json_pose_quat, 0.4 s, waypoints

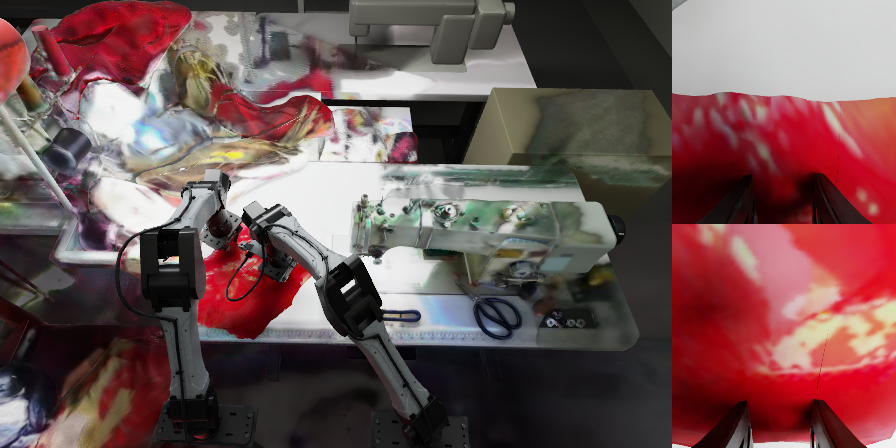R 356 102 31, 1 -1 -100, 89 -45 1, 31. L 441 262 29, 7 -1 -100, 89 -45 7, 30. Camera -120 -45 984, 56 2 -83, 4 -100 1
{"right": {"position": [0.356, 0.102, 0.031], "rotation": [0.005, 0.851, 0.525, 0.002], "gripper": 0.031}, "left": {"position": [0.441, 0.262, 0.029], "rotation": [0.022, 0.851, 0.523, 0.026], "gripper": 0.030}}

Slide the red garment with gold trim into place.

{"right": {"position": [0.383, 0.076, 0.027], "rotation": [0.016, 0.741, 0.672, 0.002], "gripper": 0.030}, "left": {"position": [0.391, 0.255, 0.024], "rotation": [0.010, 0.742, 0.670, 0.006]}}
